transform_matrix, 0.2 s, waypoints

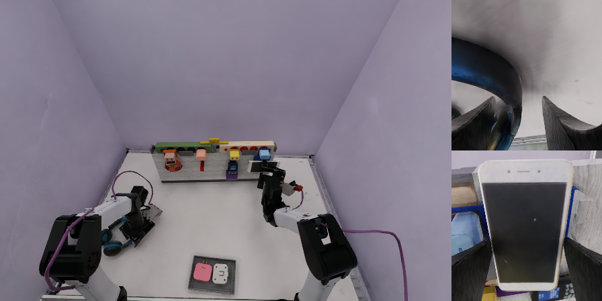R 514 -216 185, 96 -25 -14, -14 2 -99, 72. L 240 348 20, -8 10 -99, -55 -83 -4, 48. Camera -46 -24 880, 69 -1 -72, 1 -100 3
right matrix: -0.247 -0.143 0.958 0.514 -0.969 0.021 -0.247 -0.216 0.016 -0.989 -0.144 0.185; gripper: 0.072
left matrix: 0.828 -0.554 -0.082 0.240 -0.546 -0.831 0.101 0.348 -0.125 -0.039 -0.991 0.020; gripper: 0.048

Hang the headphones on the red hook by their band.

right matrix: -0.245 -0.139 0.959 0.517 -0.969 0.014 -0.246 -0.216 0.021 -0.990 -0.138 0.182; gripper: 0.032
